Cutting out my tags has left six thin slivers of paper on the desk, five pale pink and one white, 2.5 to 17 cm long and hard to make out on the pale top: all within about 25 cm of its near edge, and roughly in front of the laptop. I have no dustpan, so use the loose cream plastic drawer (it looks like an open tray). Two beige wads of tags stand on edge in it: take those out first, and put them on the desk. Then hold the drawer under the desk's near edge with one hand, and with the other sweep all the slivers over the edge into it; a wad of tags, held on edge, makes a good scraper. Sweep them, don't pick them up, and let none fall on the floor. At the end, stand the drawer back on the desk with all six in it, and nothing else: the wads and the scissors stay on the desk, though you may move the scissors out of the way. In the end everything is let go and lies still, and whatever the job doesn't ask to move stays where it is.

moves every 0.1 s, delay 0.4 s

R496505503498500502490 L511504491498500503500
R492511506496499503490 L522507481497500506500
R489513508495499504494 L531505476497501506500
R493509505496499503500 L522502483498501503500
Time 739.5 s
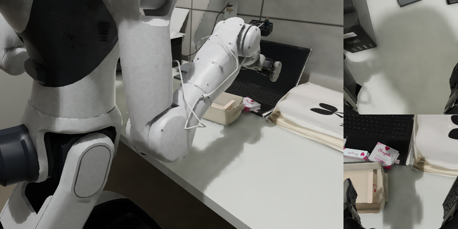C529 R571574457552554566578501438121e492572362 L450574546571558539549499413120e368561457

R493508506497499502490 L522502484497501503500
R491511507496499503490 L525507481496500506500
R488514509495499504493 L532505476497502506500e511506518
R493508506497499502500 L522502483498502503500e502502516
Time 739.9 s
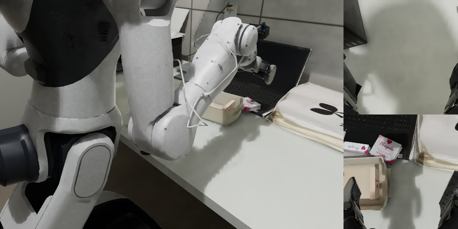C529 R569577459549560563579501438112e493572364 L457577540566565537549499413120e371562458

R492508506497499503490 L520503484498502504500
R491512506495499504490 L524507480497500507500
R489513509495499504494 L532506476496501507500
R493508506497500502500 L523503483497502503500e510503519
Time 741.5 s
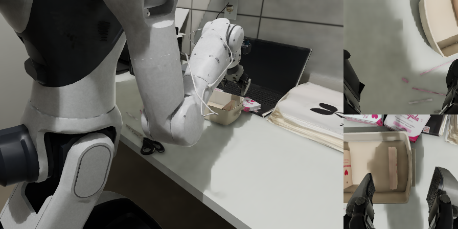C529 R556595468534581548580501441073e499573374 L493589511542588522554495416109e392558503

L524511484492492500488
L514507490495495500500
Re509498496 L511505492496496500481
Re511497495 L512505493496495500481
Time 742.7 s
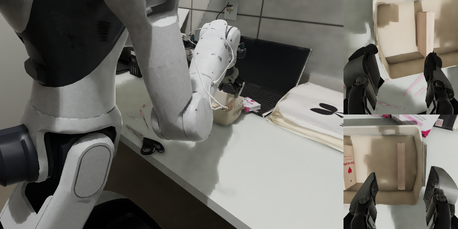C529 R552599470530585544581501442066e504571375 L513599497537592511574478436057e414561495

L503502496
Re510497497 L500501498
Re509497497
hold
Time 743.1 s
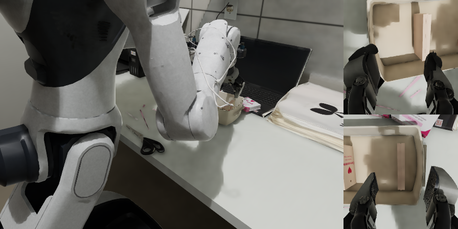C529 R552599470531584544581501442066e507570374 L515599496537592511576477439057e416562493

hold
hold
R500510502500500500494 L510509493496500504500
R500520505500500500494 L520517487493501509500
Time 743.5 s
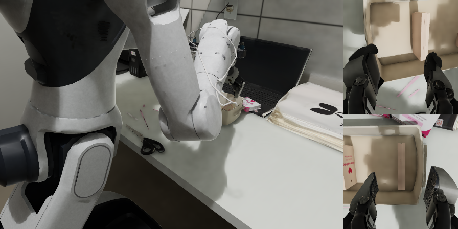C529 R552599470530585544581501442066e508570373 L516600495537592510576477439057e417562492

R499523503499500500488 L525519487493501511500
R497520502499500501488 L525518489494501511500
R498517501499500501488e503499497 L519517490495501508500
R498517501500500500488e504498496 L514515493497501505500
R500515500500500500488 L509516497498500502500
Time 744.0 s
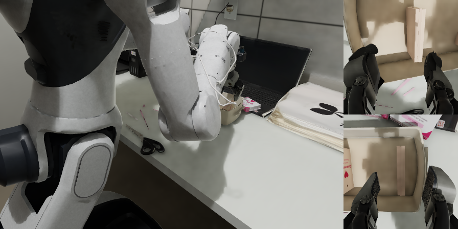C529 R553603471531584544581501441060e508570373 L520605491529596503577479440057e424560493

R499515499499500501488 L507516498
R499514499499500500490 L504517498
R498514500500500500494 L502517497
R498509499500500501488 L501510498500500501494
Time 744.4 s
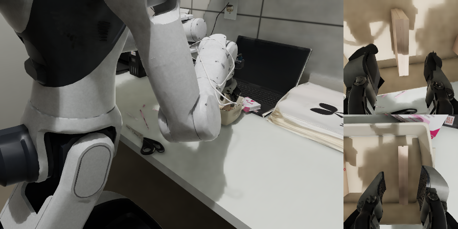C529 R553610472531584544581501441040e507570372 L528612487519598497579483441057e436556490

R498504499500500501488 L500504498500500501494
R499500500500500500488 L501500499500500500488
R500500500500500500488 L501499500500500500488
R500500500500500500490 L501499500500500500488
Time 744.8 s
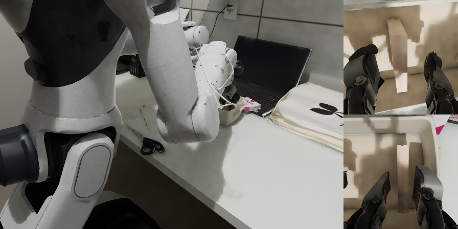C529 R553615472531584544581500441029e507570372 L529618487519598497579483441056e438556487

R500500500500500500492 L501500500500500500488
R500500500500500500495 L500500500500500500488
R500500500500500500495 L500500500500500500488
R499500500500500500504 L500500500500500500488
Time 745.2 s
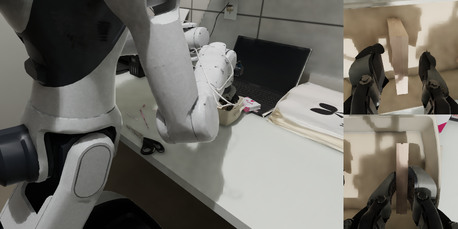C529 R553615472531585543581500441015e507570372 L529618487518598497579483441041e438556487

L500500500500500500488
L500500500500500500488
L500500500500500500490
L500500500500500500491
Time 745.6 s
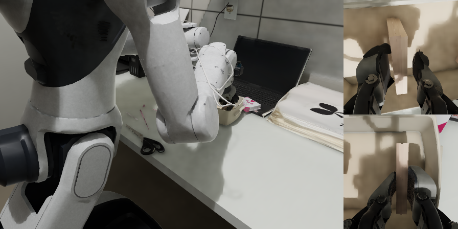C529 R553615472531585543581500441014e507570372 L529618487518598497579483441024e438556487

L500500500500500500494
L500500500500500500494
R500481500500497500500 L494481504501507501504
R500463500500494500500 L487463509503514503500
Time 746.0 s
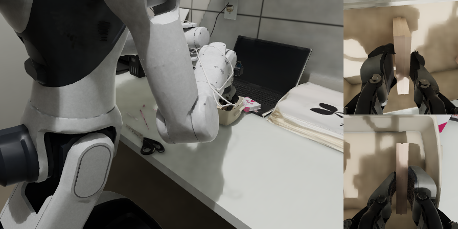C529 R553615472531585543581500441014e507570372 L529618487518598497579483441016e438555487

R504450503501493499500 L488452515505517502500
R505450502501493499500e527489501 L487452518506517502500
R505469502502496499500e520491499 L492471516506510501500
R505488501 L498490509504503500500
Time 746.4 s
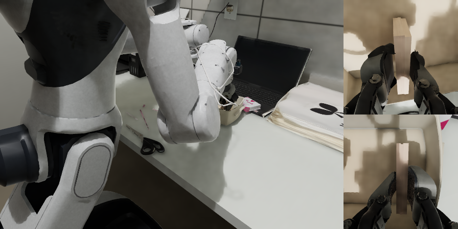C529 R551609472528585544584501445014e509569371 L526611487515599494573485434016e438552494

hold
hold
hold
R509500490500495500500 L485500502501502501500
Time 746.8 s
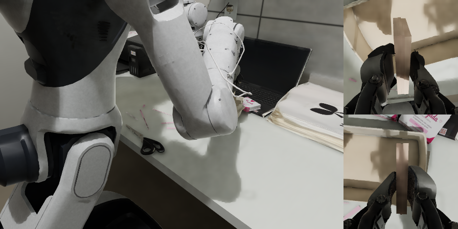C529 R552597472526584547587501450014e516567371 L523599491513599497563489423016e437541510

R518500481500490500500 L470500504502504501500
R527499474499490499500 L463501507503505502500
R517499484500495499500e517486480 L478501503501503501500
R517500484500495500500e518484479 L478500503502503501500
R519500480499490500500 L470499503502504501500e478487519
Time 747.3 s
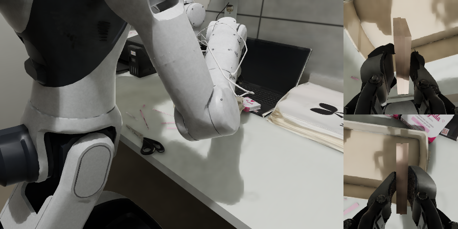C529 R553597470522585548590501456014e517566369 L519599492513599498562491422016e435540512

R527499475499490499500 L462501505502504502500e473485522
R518499484500495499500 L478500506502503501500
R517501484500495499500e512484483 L478500503502503501500
R518501481500490500500e514480481 L471499503502504501500
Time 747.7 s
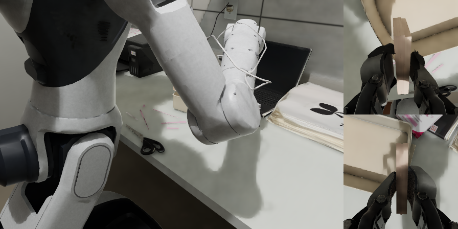C529 R561597462515585551595501470014e523560359 L505599493510599499557493418016e426538520

R526503474499489499500 L463501505502504502500
R517500485500495500500 L477501502501503501500
R512510490500496500500 L477505501501503501500e483492507
R508521491500492500500 L470509503501504501500e477490508
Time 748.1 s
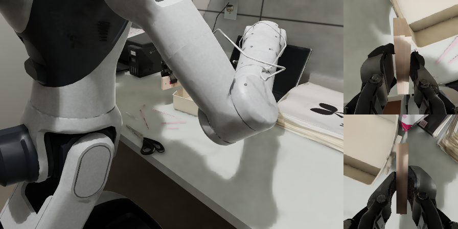C529 R566597456509584553598501480014e527555353 L497599495509600502554497416016e418535525

R510526488499493500500 L466510506502503501500
R507528491499494500500 L470515504501503501500
R505531495499494500500 L471523501
R503532496499493501500 L470526502
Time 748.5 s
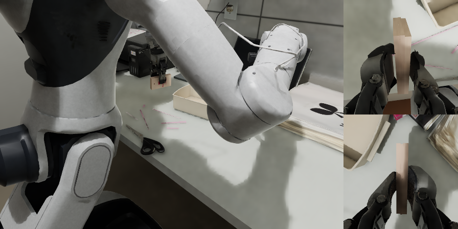C529 R572599450504584554600501492014e530551349 L485600496508600503550499413016e409532528

R501522499500496501500 L470526501500501501500
R501514500 L471526501500502501500
R500509501 L474524501
R500505500500500500526 L482519500
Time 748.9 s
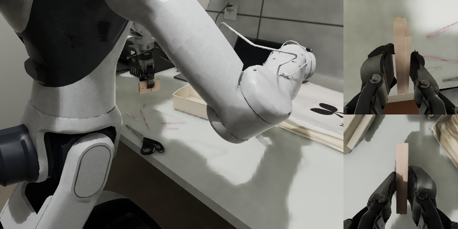C529 R575611447498585553600500503014e530551350 L474607499508600505547501412016e398532529

R499501501500500500526 L489514499
R499499501500500500518 L495511499
R499497501 L497510500
R497482500503498500500 L498506499
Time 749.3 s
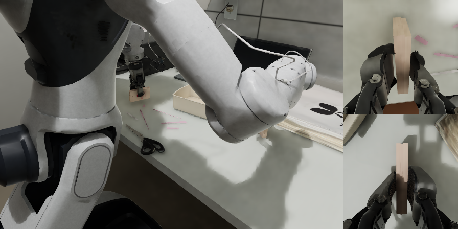C529 R575617447497585553600501505018e529552351 L464616500508600505546501411016e389533527

R496468499506495500500 L499502498
R499465497506495500500 L499502498
R487479491502494500512e504483480 L499502498e495506495
R474490485499492499512e501482476 L499502498e495506495
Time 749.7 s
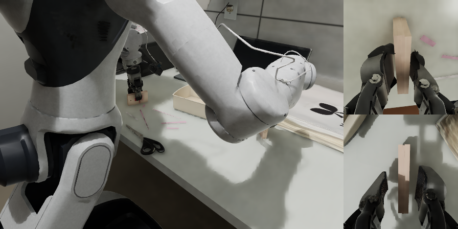C529 R575616447496584554600501505039e529552351 L462620500507600505546501411016e388534526

R467497483498491499508 L499502498
R466498483498492500513 L499502499
R467498483498492499512 L499502499
R467498483498492499508 L499502499
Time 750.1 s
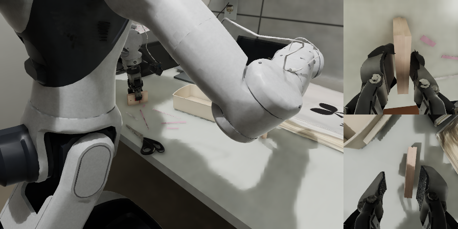C529 R571605445492581558599501513046e531546344 L462620500507600505546501411016e387535525

R478499488498494500500 L499502499
R478500489498494500512 L499502499
R472500487499493499511 L499502499
R466500485498492499507e501477485 L499502499e496505496
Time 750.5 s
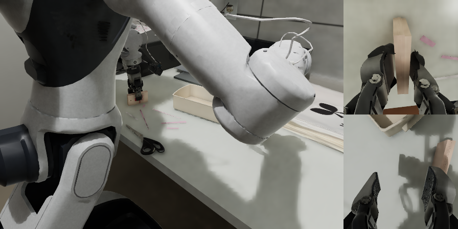C529 R557604439486583554597500525061e529540335 L462620500507600505546501411016e387535525

R478500489498495499500e503482490 L499502499e495505495
R477502490498494499508 L498502498
R469504489497493499508 L498502499
R463503488497492499505 L498502499
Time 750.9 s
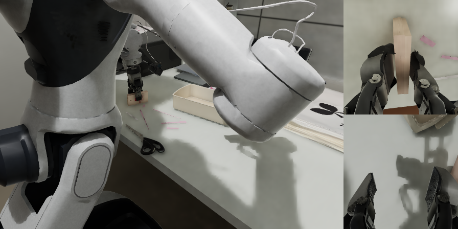C529 R544603433481584551594501535072e529534330 L462620500507600505546501411016e387536525

R476502492498495499500 L498502499
R476503493497495499508 L498502499
R470504492497493498508 L498502499
R462505491497492499505 L498502499
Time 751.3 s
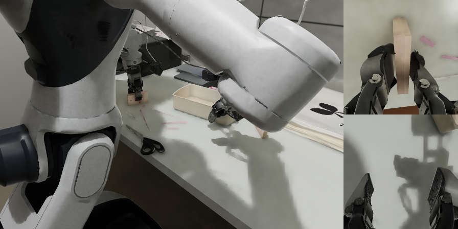C529 R535604430478586547591500542079e529529327 L462620500508600505546501411016e386537524

R474504493497495500500 L498502499
R474503494497495500507 L498502499
R469504494497494499507 L498502499
R462504494498492499505 L498502499
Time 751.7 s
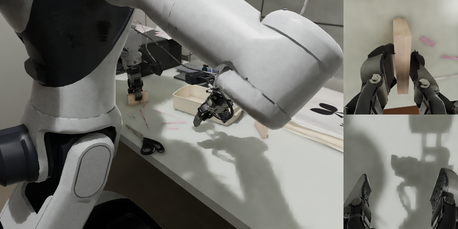C529 R524606427476588541587500550087e528528326 L462620500508600505546501411016e386537524

R474503496499495500500 L498502499
R474503495498495500508 L498502499
R470505493497494498508 L498502499
R463504494497493499505 L498502499
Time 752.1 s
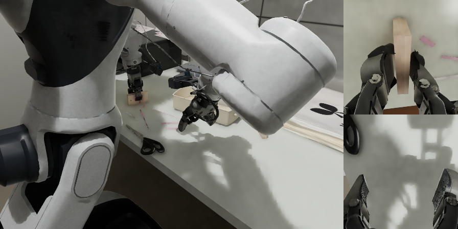C529 R512607424475590535582501557093e527530326 L462620500508600505546501411016e386537524

R473502496498495500500 L498502499
R478501498499496500507 L498502499e496505496
R481502497499496499507 L498502499e496505496
R481501498499496500505 L498502499
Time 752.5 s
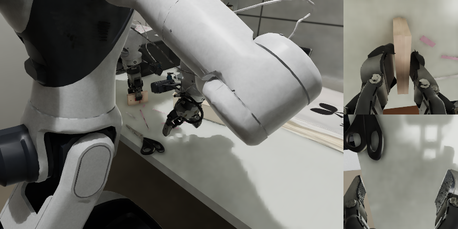C529 R499610421474592528577502564101e524535326 L462620500508600505546501411016e386537524

R485501498499497500500 L498502499
R488501499 L498502499
R490501499499498500500 L498502499
R491501499 L498502499
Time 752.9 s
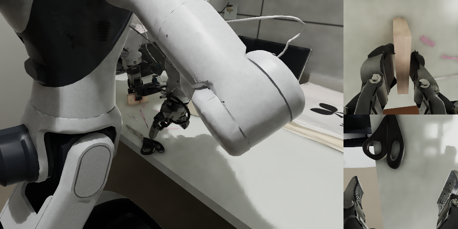C529 R492610420473593525574503568107e521539327 L463620500508600505546501411016e386537523

R493500500500499500500 L498502499
R494500500500499499500 L498502499
R493500499 L498502499
R492500500500498500500 L498502499
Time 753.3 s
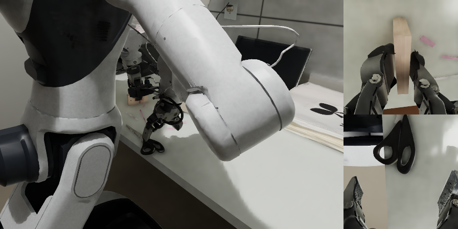C529 R487611419472593522572504570107e519542328 L463620500508600505546501411016e386537523

R496500500 L498502499
L498502499
L498502499
L498502499
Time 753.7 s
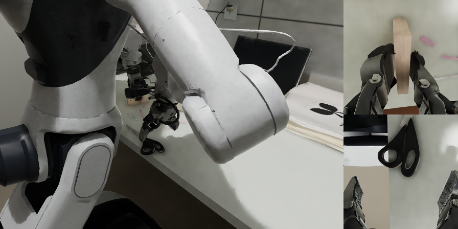C529 R485611418473594522571504571107e518543328 L463620500508600505546501411016e386537523

L498502499
L498502499
L498502499
L498502499
L498502499
L498502499
L498502499
L498502499
L498502499
L498502499
R498509501495501495495 L498502499
R497518502490502491495 L498502499
R491520504489502492491 L498502499
R492518504490502492493e517518538 L498502499
R493512504494501495500e537502536 L498502499
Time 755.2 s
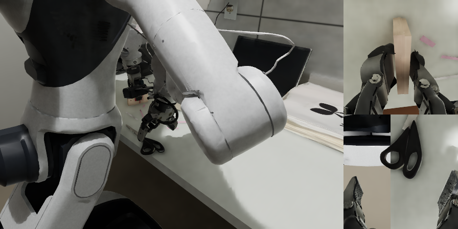C529 R485612418475595520570504571107e517545330 L463620500508600505546501411016e386537523

R502511502495498494495 L498502499
R502511501494499494500 L498502499
R501510501495499495500e534491541 L498502499
R502506502497499496500 L498502499
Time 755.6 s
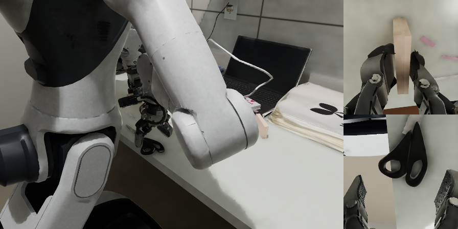C529 R482619419486599507574506567098e516556342 L463620500508600505546501411016e386537523

R502505501 L498502499
R500506499 L498502499
R499506498 L498502499
R499506499e510493508 L498502499
